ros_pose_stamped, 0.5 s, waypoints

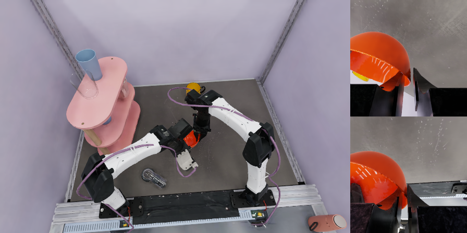R 262 -76 155, -3 7 -100, -19 -98 -6, 6. L 245 17 145, 17 -32 -93, -43 83 -36, 11. Camera -138 42 972, 55 -2 -84, -7 -100 -2
right_pose: {position: {x: 0.2620, y: -0.0762, z: 0.1550}, orientation: {x: -0.995, y: 0.097, z: 0.018, w: 0.034}}
right_gripper: {position: 0.0063}
left_pose: {position: {x: 0.2449, y: 0.0172, z: 0.1449}, orientation: {x: -0.233, y: 0.955, z: -0.180, w: 0.047}}
left_gripper: {position: 0.0111}

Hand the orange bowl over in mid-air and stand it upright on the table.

right_pose: {position: {x: 0.2636, y: -0.0743, z: 0.1573}, orientation: {x: -0.994, y: 0.104, z: 0.010, w: 0.041}}
right_gripper: {position: 0.0000}
left_pose: {position: {x: 0.2432, y: 0.0204, z: 0.1437}, orientation: {x: -0.244, y: 0.953, z: -0.173, w: 0.045}}
left_gripper: {position: 0.0890}
